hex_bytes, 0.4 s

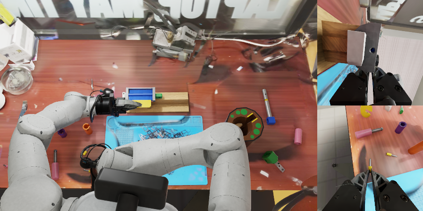R -244 1075 226, -48 87 11, 23 1 97, 8. L -77 1034 477, 100 0 2, 0 -99 13, 4. Camera 1121, 0 91 42, 100 0 0

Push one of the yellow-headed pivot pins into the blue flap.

8108097ED80080C801FFF800800800800800800FFF
